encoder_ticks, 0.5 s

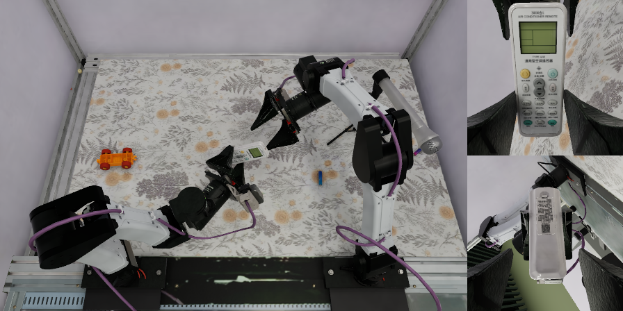R joints 17 121 102 -76 -65 25, 296 -43 206, -31 85 -42, -35 -51 -78, 69. L joints -65 82 18 67 -25 55, 243 20 187, 77 -63 6, -34 -49 -80, 46. Camera -184 21 976, 48 1 -88, 0 -100 -1
2246,3421,3209,1180,1306,2336,69,1310,2979,2256,2812,1758,2669,46

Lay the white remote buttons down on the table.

2268,3366,3099,1305,1282,2406,68,1310,2979,2257,2809,1758,2669,31
